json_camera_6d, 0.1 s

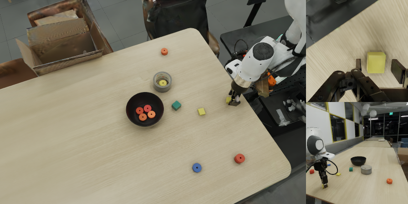R 373 -15 1053, 1 46 89, -19 87 -45, 50. Camera 958, -1 -46 -89
{"arm": {"position": [0.373, -0.015, 1.053], "rotation": [0.983, 0.162, -0.090, -0.185, 0.874, -0.450], "gripper": 0.050}}

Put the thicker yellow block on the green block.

{"arm": {"position": [0.373, -0.012, 1.057], "rotation": [0.982, 0.163, -0.091, -0.187, 0.874, -0.449], "gripper": 0.050}}
